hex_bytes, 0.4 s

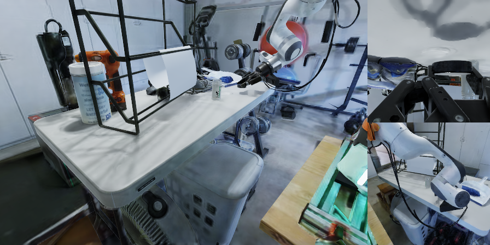R 317 246 990, -84 53 -10, 11 0 -99, 49. Camera 296, -1 43 90, 100 2 0

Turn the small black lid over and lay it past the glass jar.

7429B579F809A79639E7F
